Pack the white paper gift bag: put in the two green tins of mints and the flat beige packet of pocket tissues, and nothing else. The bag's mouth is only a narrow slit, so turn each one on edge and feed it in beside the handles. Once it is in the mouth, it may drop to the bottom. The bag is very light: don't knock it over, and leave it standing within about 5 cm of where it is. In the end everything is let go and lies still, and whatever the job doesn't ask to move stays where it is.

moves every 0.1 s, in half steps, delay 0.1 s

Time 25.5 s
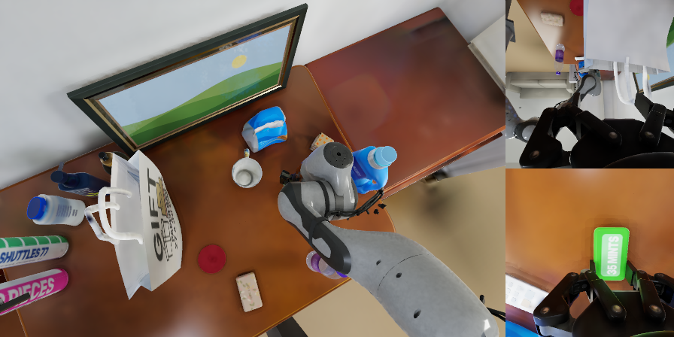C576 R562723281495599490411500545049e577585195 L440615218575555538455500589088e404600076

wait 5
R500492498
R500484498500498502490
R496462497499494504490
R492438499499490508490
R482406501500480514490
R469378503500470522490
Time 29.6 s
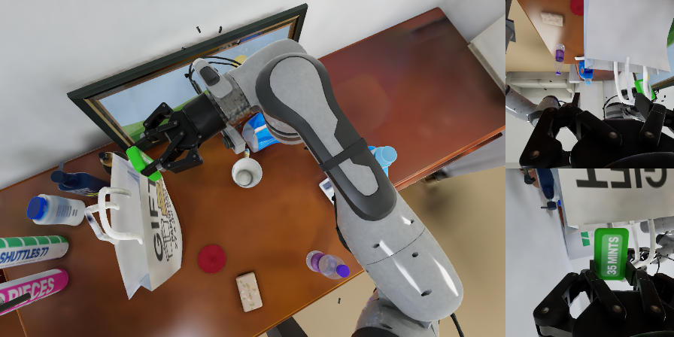C576 R459622279419519444553484417049e570610209 L440615218575555537455500589088e404600076

R441470510512502537490
R457470513510506528490
R473468518507508521490
R483462519505508517490
R487462520506508515490
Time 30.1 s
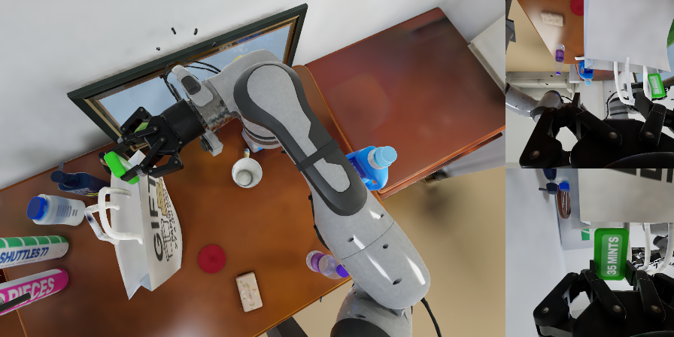C576 R453623277419513443556492418049e566615211 L440615218575555537455500589088e404600076

R487462520506508515490
R487464518506508515490
R487464518504508515490
R489470514504506513490
R492480509503504509490
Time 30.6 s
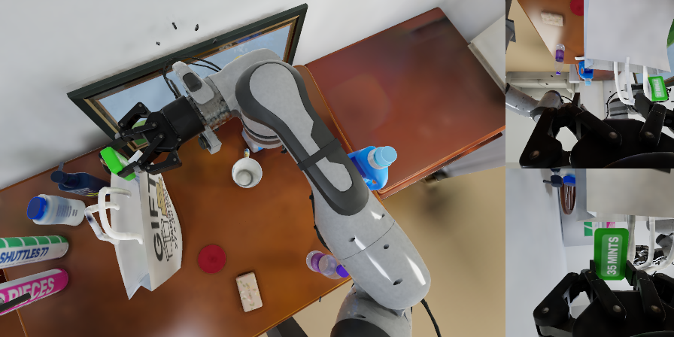C576 R452619279417510445555496416049e566615211 L440615218575555537455500589088e404600076

R495490503
hold
hold
hold
hold
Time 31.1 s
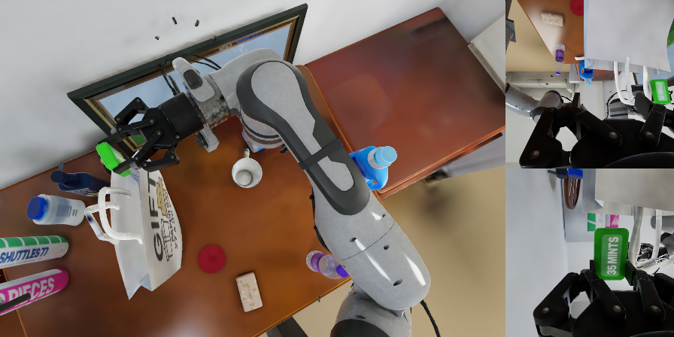C576 R451618280416508446554498416049e566614211 L440615218575555537455500589088e404600076

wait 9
R503502496
R502504490
R501508484
R500510478
R501512480
R503514482
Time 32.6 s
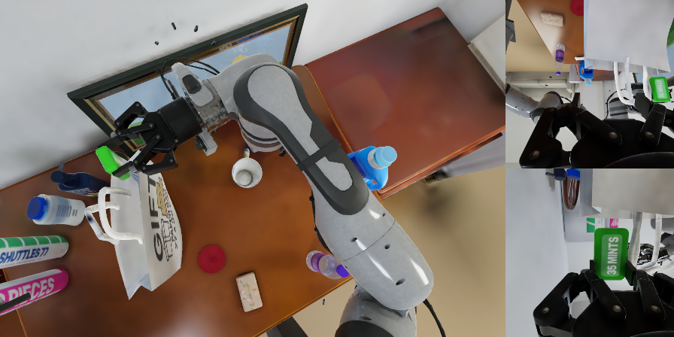C576 R450620278416508446554497416049e567613210 L440615218575555537455500589088e404600076

R504518488
R504520490
R503526492
R503528494
R503530494
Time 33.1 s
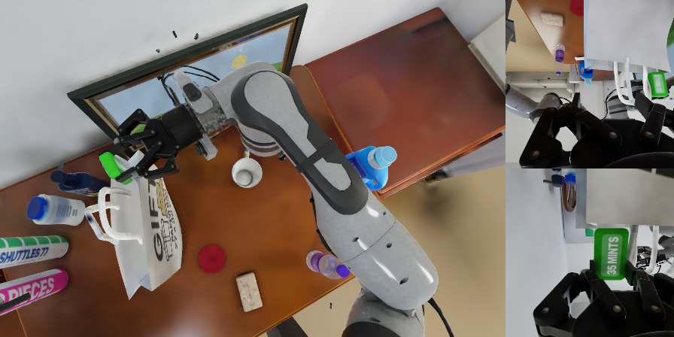C576 R451625277416508446554497416049e569612210 L440615218575555537455500589088e404600076

R503530496
R502528498
R502526498
R502516500
R502510500
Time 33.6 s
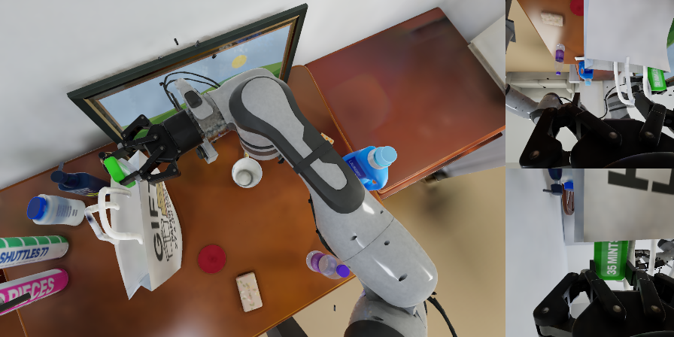C576 R451629276416509446554497416049e570612210 L440615218575555537455500589088e404600076

R502506502502500500514
R502504502502500500511
R502504502502500500511
R502504502502500500505
R502504502
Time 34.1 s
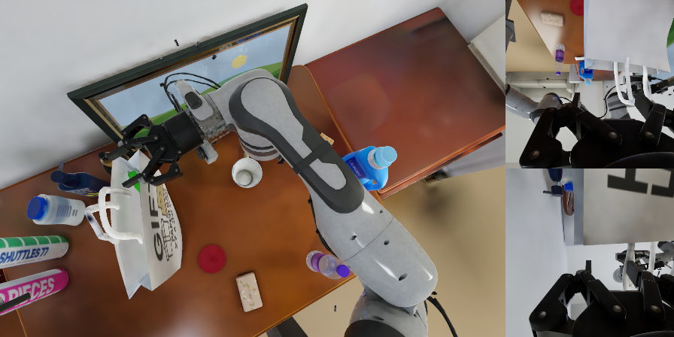C576 R451629276416509446554497416060e570612210 L440615218575555538455500589088e404600076

hold
hold
hold
hold
hold
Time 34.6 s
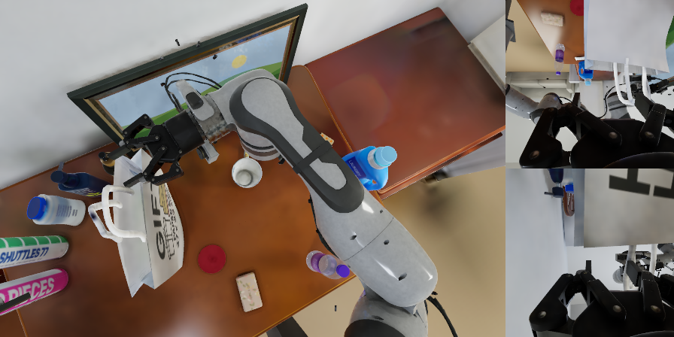C576 R451630277416509447554498416060e570612211 L440615218575555538455500589088e404600076

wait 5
R506498503498498498500
R513496508
R537490518498500488500
R561484524497502479500
R583484516496504465500
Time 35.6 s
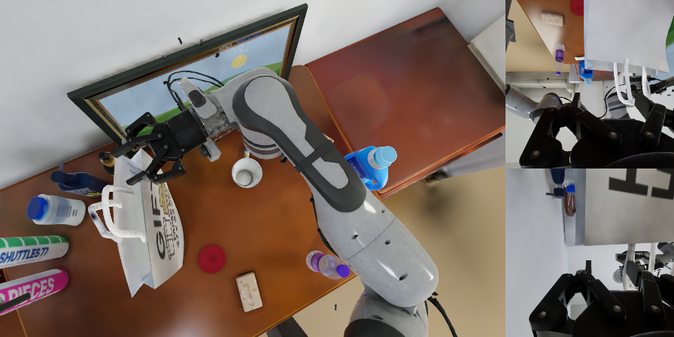C576 R454629279416510447553497415060e572610210 L440615218575555538455500589088e404600076

R599486500494506452500
R612502470492510436525
R617520443489512423525
R615542418484516414522
R614560401481520410513
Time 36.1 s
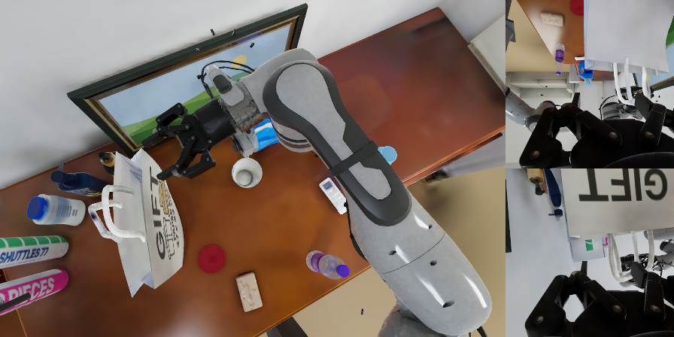C576 R470626278419531451544478413081e577597203 L440615218575555538455500589088e404600076

R607578392479524409505
R602590389479528409500
R597598391478534411500
R593602392478536413500
R591606392480538415500
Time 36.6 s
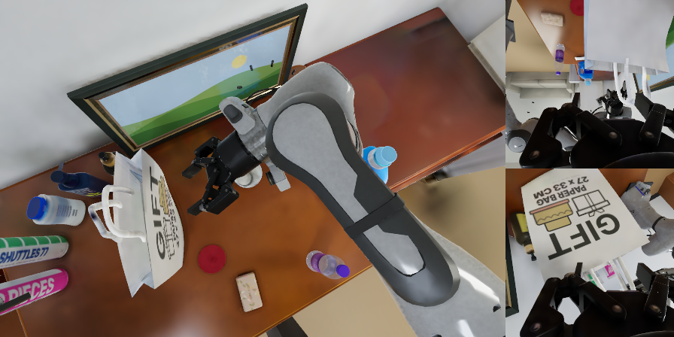C576 R486637262434560454514450415086e580577186 L440615218575555538455500589088e404600076

R589606393480540415500
R585610395481540418500
R580610396483542420500
R576612397485542420500
R574614399487542421500
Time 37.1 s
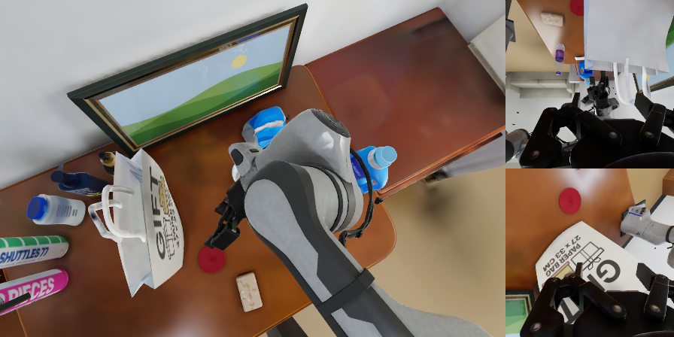C576 R498655246455578456470440425086e576567171 L440615218575555538455500589088e404600076

R571614400489542423500
R571616404490542425500
R568618406492542426500
R568618408494542428500
R565620412498542429500
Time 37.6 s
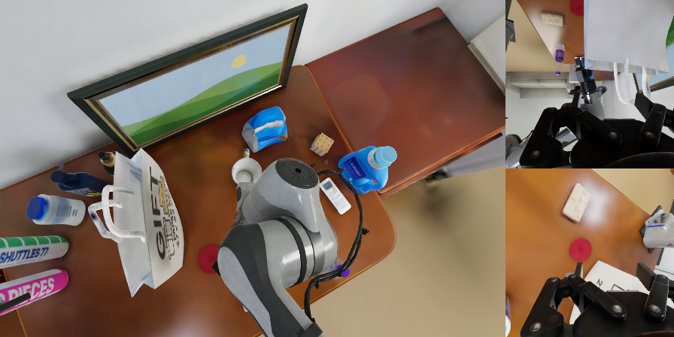C576 R508675229479587456431454444086e572563163 L440615218575555538455500589088e404600076

R563622413499540431500
R558622418501538435500
R556622422502534440500
R545618435503530448500
R538614443502524454500
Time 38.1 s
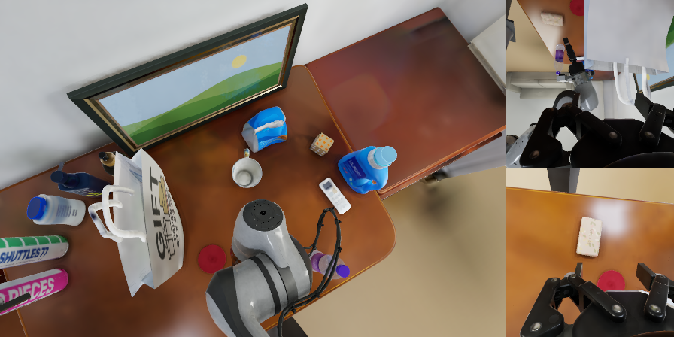C576 R518695215500590456408483465086e570564163 L440615218575555538455500589088e404600076

R527602458502518464500
R520590467503512472500
R512570480503508482500
R506554487502504488500
R503534492504500490500
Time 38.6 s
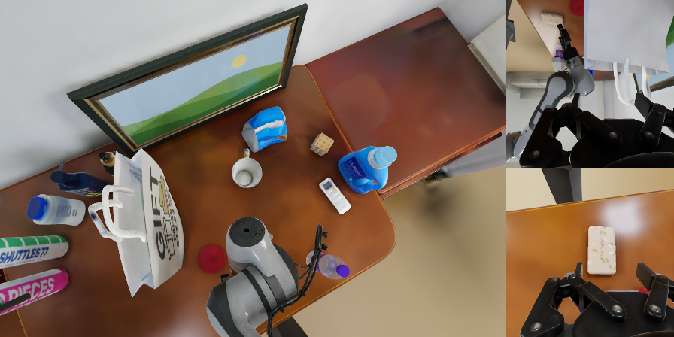C576 R522709209508589454403496474086e569567169 L440615218575555538455500589088e404600076

R503522494503498492500
R501514496503496492500
R501512496503496492500
R501512496503496492500
R501512496503496492500
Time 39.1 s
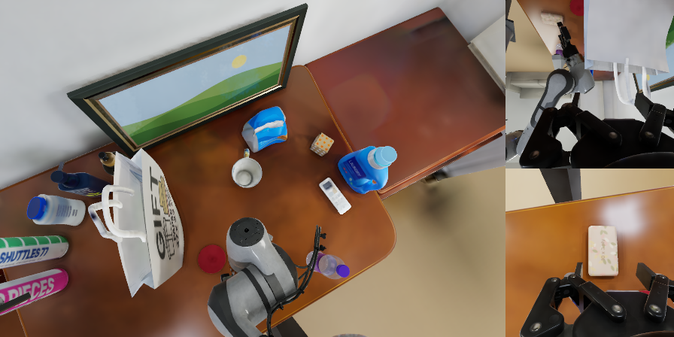C576 R522711208509588454403497474086e569568171 L440615218575555538455500589088e404600076

R499510496503498494500
R498508498
R498504498
hold
hold
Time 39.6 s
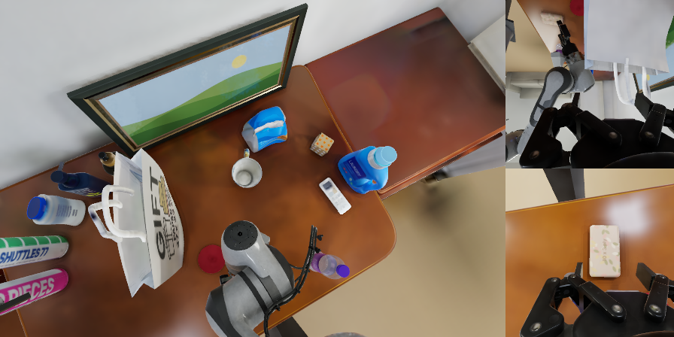C576 R522712208512589456404500473086e568568172 L440615218575555538455500589088e404600076

hold
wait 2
R502504500
R502508500
R502514500
R502520498
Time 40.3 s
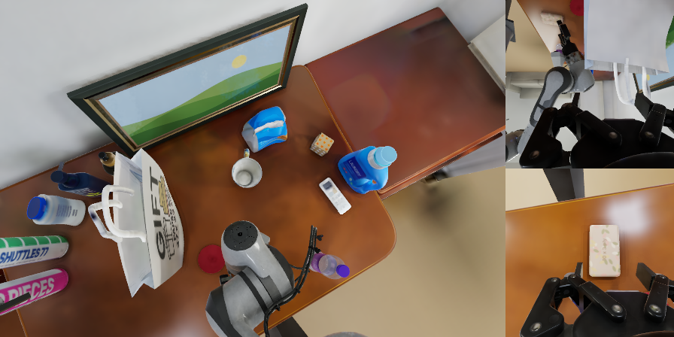C576 R522713208512589456404500473086e569568173 L440615218575555538455500589088e404600076

R502520498
R502522498
R502522498
R502520498
R504522499
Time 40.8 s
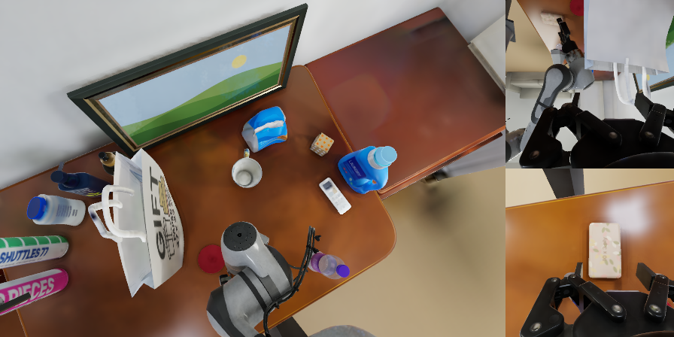C576 R522716208512589456404500473086e569570175 L440615218575555538455500589088e404600076

R504522499
R506522499
R506522499
R507522497
R505522497
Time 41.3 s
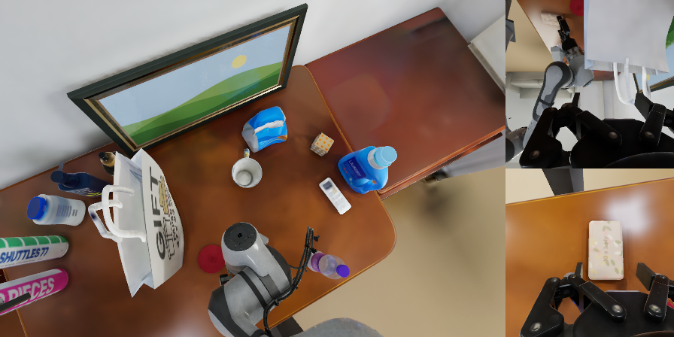C576 R522719207511589456404499473086e569571177 L440615218575555538455500589088e404600076

R505522497
R505522497
R504520499
R504514499
R504510501
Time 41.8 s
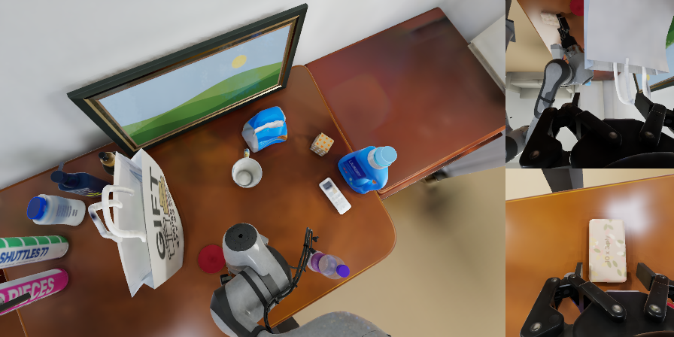C576 R522722207511589455404499474086e569572179 L440615218575555538455500589088e404600076

R502506500
R502504500
R502504500
R502504500
hold
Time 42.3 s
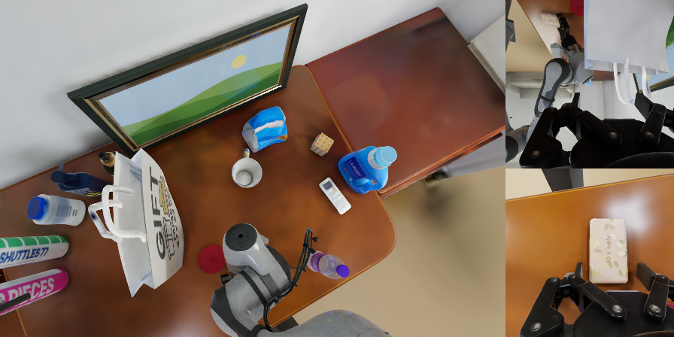C576 R522722207512589456404499474086e568573180 L440615218575555538455500589088e404600076

hold
hold
hold
hold
R500500502500500500460
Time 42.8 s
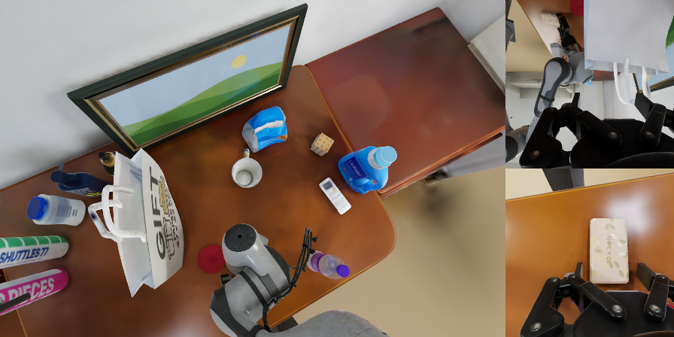C576 R523723207512589456404500473086e568573180 L440615218575555538455500589088e404600076

R500500502500500500460
R500500502500500500460
R500500502500500500460
R500500502500500500460
R500500500500500500460
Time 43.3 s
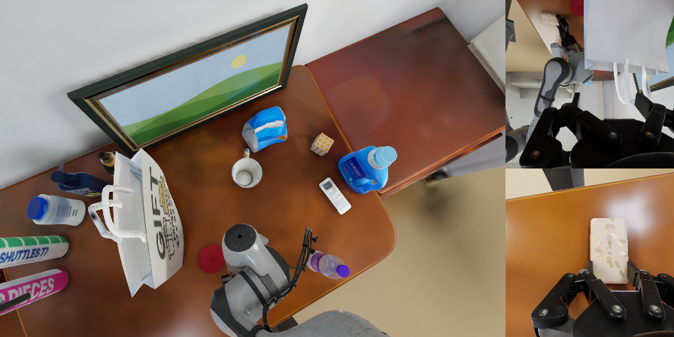C576 R523723207512589456404500473053e568573180 L440615218575555538455500589088e404600076

R500500500500500500460
R500500500500500500460
R500500500500500500460
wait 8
R500492500
R500484500
R498462502501498504490
R498438502501496506490
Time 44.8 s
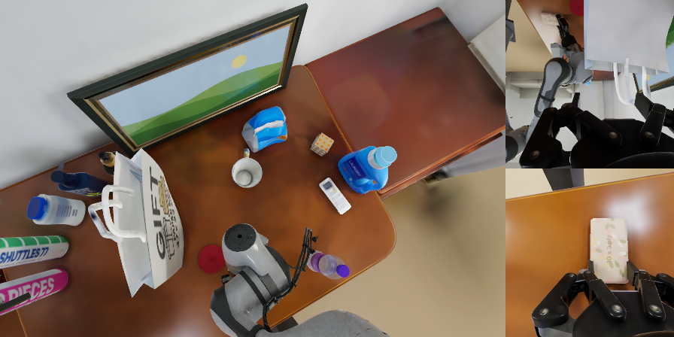C576 R522722207512589456404500473053e568572178 L440615218575555538455500589088e404600076

R494402501504492515490
R492374499503488521490
R490346498506482527490
R490330496509478532490
R487324496514472539490
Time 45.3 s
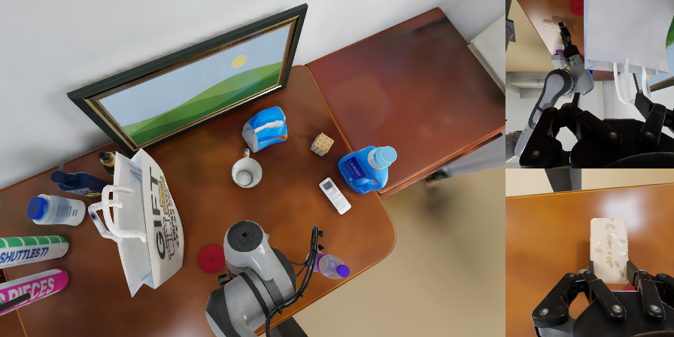C576 R518704211504591460406490467053e569565164 L440615218575555538455500589088e404600076

R483322495517470543490
R478328496521466546490
R474334500524464549490
R467340503526462551490
R459346503528462553490
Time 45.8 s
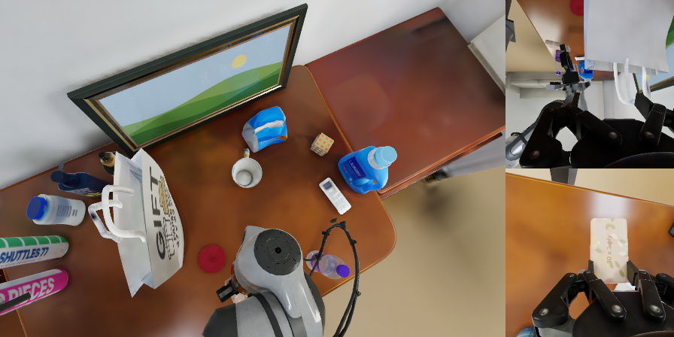C576 R512674216486595471419472448053e569559138 L440615218575555538455500589088e404600076

R448350506532460554490
R440350508533460554490
R433354511537458557490
R431356513539458557490
R427364514543460556490
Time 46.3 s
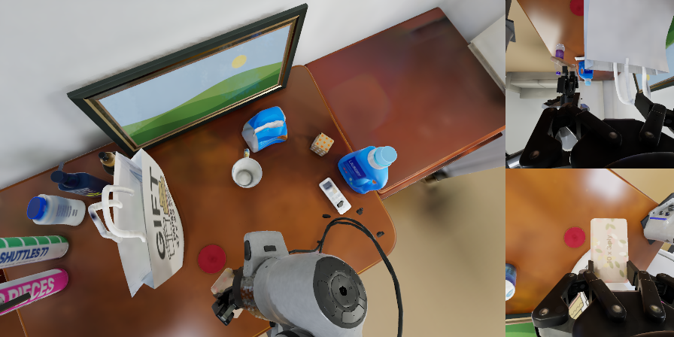C576 R502649220462591486444465425053e571559122 L440615218575555538455500589088e404600076

R424368518545462556490
R417376521552464555490
R415380524554464556490
R411390526558468554490
R408396527558470554490
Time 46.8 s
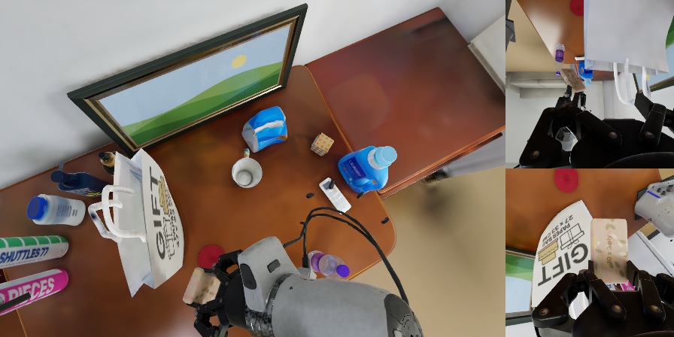C576 R488627225436577500471476407053e576560115 L440615218575555538455500589088e404600076

R407410525557476550490
R409422525555478548490
R413444522550484541490
R417464523545488536490
R425486522534492528490
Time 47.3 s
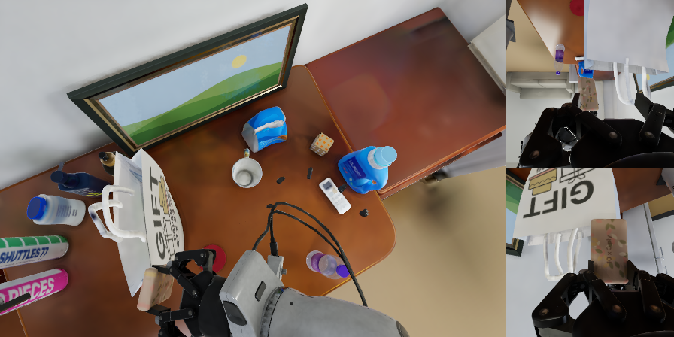C576 R472613229417555512486501401053e578560116 L440615218575555538455500589088e404600076

R432500519527494521490
R444504517518496513490
R455502515512498510490
R469494513511498508490
R480490513509500508490
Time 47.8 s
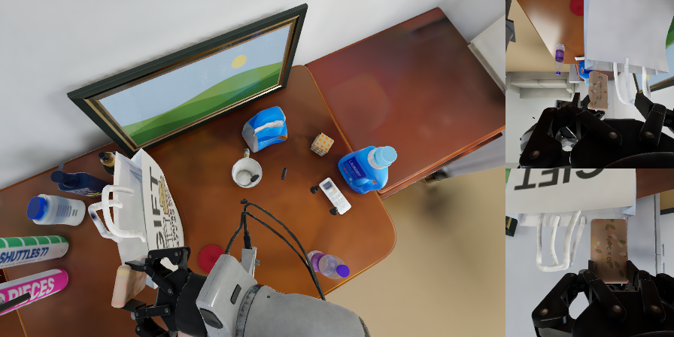C576 R463616230414548514489508401053e577559121 L440615218575555538455500589088e404600076

R486488510507500505490
R488488508507500505490
R489488506507500505490
R489488506507500505490
R491492507505500505490
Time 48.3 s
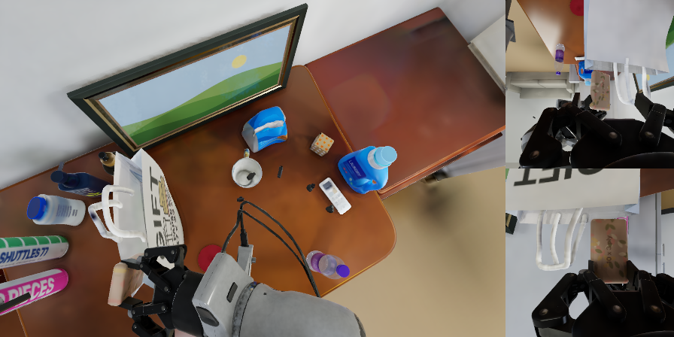C576 R462615231413547514489510401053e576559123 L440615218575555538455500589088e404600076

R493494505
R497498504
hold
hold
hold
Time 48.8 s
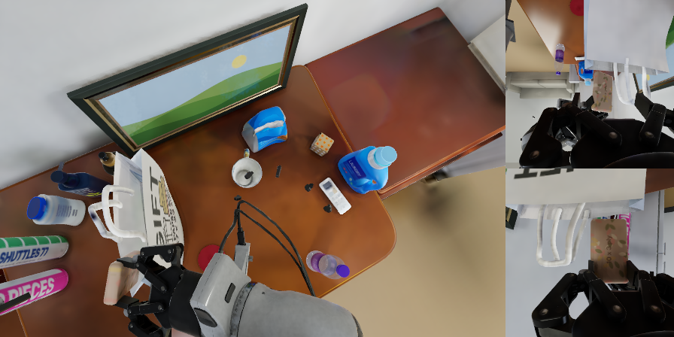C576 R461614231412545515489511401053e576559123 L440615218575555538455500589088e404600076

hold
R500502500
R498504502
R496508501
R493514503500500498490
R493518503
R495520505
R497524506
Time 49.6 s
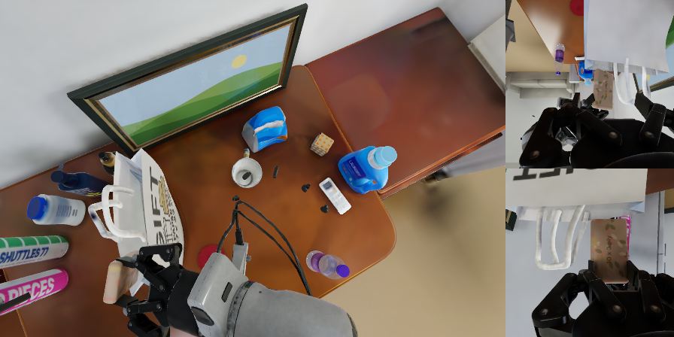C576 R461616231413546515489511401053e575559124 L440615218575555538455500589088e404600076

R499526506
R499530504
R501536504
R502538502
R504540501
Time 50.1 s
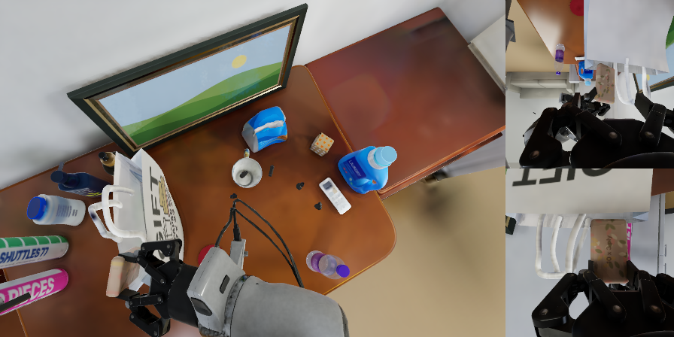C576 R460621233412546515489511401053e574558127 L440615218575555538455500589088e404600076

R505538497
R505532497
R505522495
R505514493
R505510493500500498517
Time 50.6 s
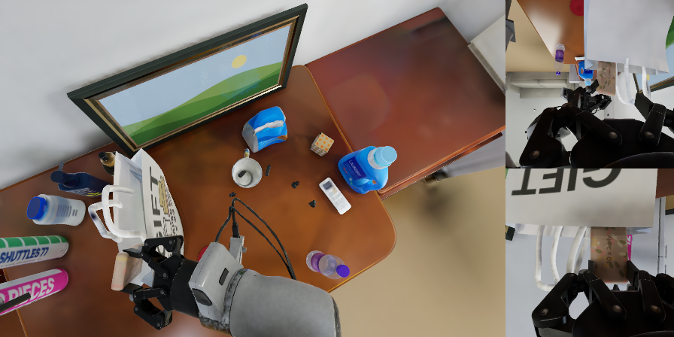C576 R460625234412546515489511401053e573558130 L440615218575555538455500589088e404600076

R506508491500500498517
R506508491500500498517
R506506491500500498511
R506506491
R505504493
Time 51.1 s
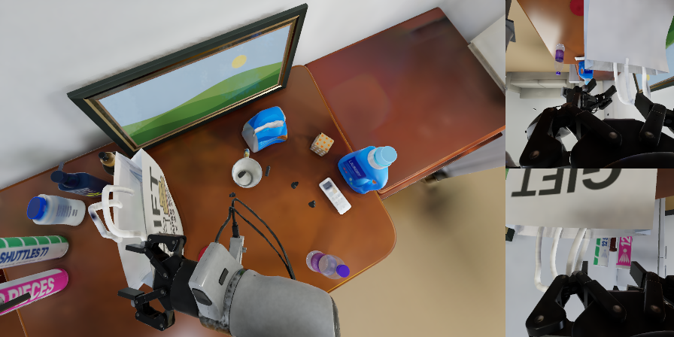C576 R460626234413546515489511401070e573558130 L440615218575555538455500589088e404600076

R505502493
R505498495
R503496496
R502496498
hold
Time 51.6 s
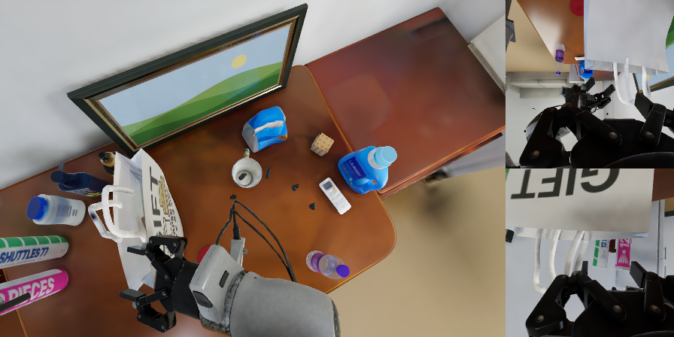C576 R460626233413546515489512401070e574558129 L440615218575555538455500589088e404600076

hold
hold
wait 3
R509494497
R515490494
R537474486494502497500
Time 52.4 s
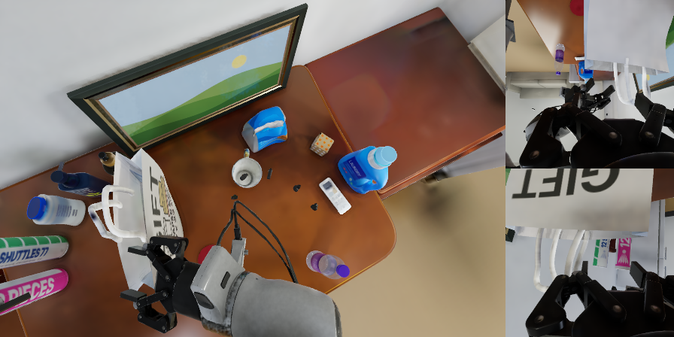C576 R461626233413546516489512401070e575559127 L440615218575555538455500589088e404600076

R559460475490502496500
R581440463483506491518
R601428454478510486518
R603428452476514484515
R599434452477516482507
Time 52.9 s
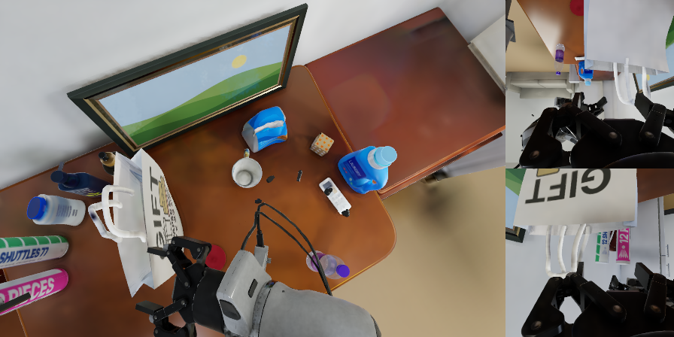C576 R473615231415550517484505401089e579560117 L440615218575555538455500589088e404600076

R585450455481516483500
R571464463485516483500
R553482472488512486500
R542492481490510488500
R529504487491506490500
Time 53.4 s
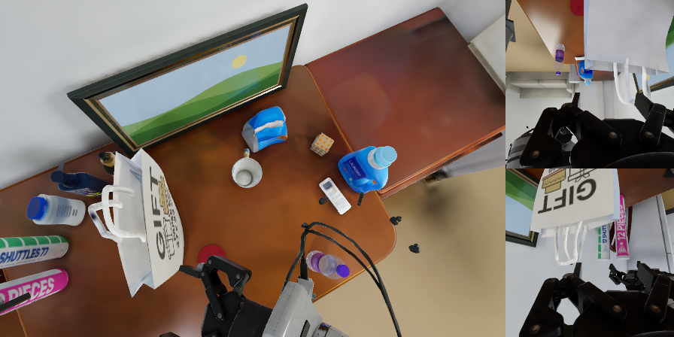C576 R484605225420556521475500403088e583564103 L440615218575555538455500589088e404600076

R519510493493504491500
R515512496493502493500
R512514498493500493500
R511512498493500493500
R511510498495500493500
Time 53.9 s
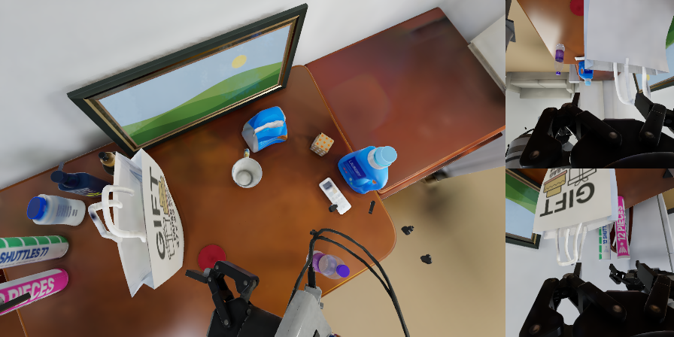C576 R485606224421557521474499404088e583565101 L440615218575555538455500589088e404600076

R508508499495500493500
R504502501
hold
R496496501
R494494501
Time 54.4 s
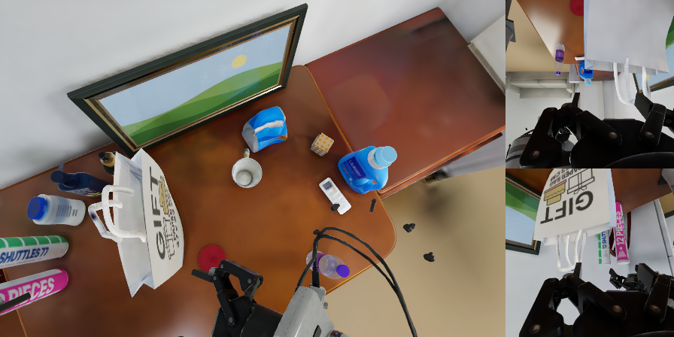C576 R487607224422560520474497404088e582565100 L440615218575555538455500589088e404600076

R496496501
hold
hold
hold
hold
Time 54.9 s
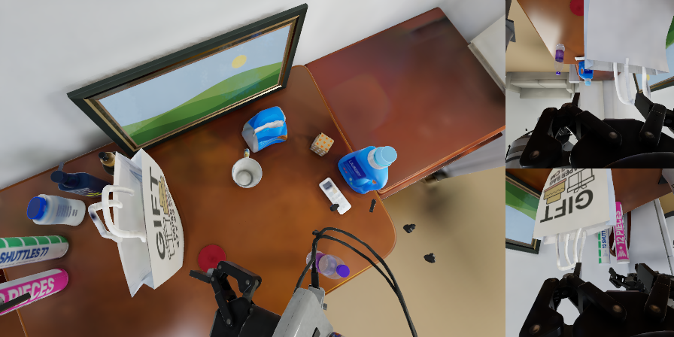C576 R486606224422560520474498404088e582565100 L440615218575555538455500589088e404600076

hold
hold
hold
hold
hold
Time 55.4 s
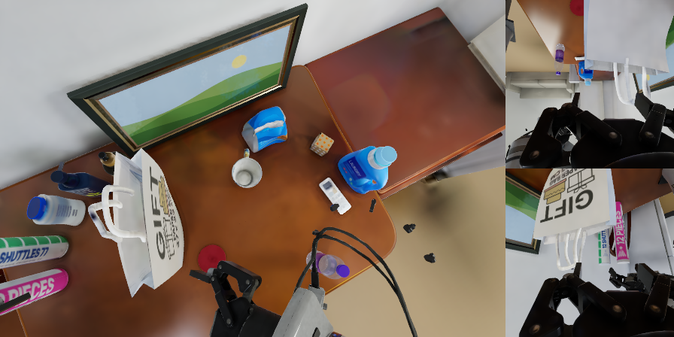C576 R486607224422560520474498404088e582565100 L440615218575555538455500589088e404600076

hold
hold
hold
hold
hold
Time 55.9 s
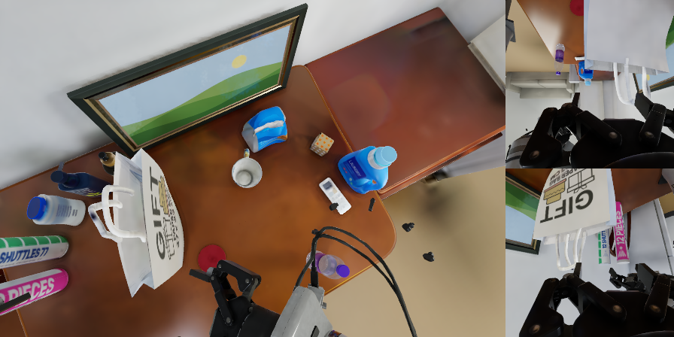C576 R486607224422560520474497404088e582565101 L440615218575555538455500589088e404600076

done
